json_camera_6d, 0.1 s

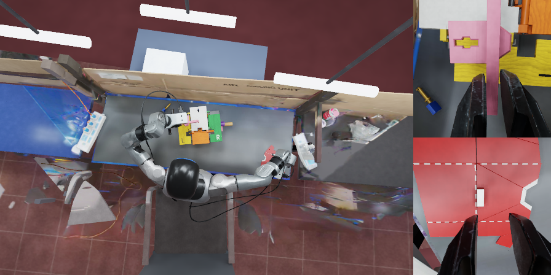R 368 129 1203, -5 16 99, -93 -37 2, 24. L -132 -69 1102, 43 5 90, 14 98 -12, 10. Camera 1270, 0 -15 -99
{"right": {"position": [0.368, 0.129, 1.203], "rotation": [-0.370, 0.914, -0.167, -0.928, -0.372, 0.018], "gripper": 0.024}, "left": {"position": [-0.132, -0.069, 1.102], "rotation": [0.894, -0.176, -0.412, 0.140, 0.983, -0.117], "gripper": 0.010}}

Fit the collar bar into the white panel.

{"right": {"position": [0.379, 0.130, 1.200], "rotation": [-0.368, 0.917, -0.154, -0.930, -0.364, 0.050], "gripper": 0.025}, "left": {"position": [-0.102, -0.096, 1.101], "rotation": [0.933, -0.133, -0.333, 0.102, 0.989, -0.109], "gripper": 0.000}}
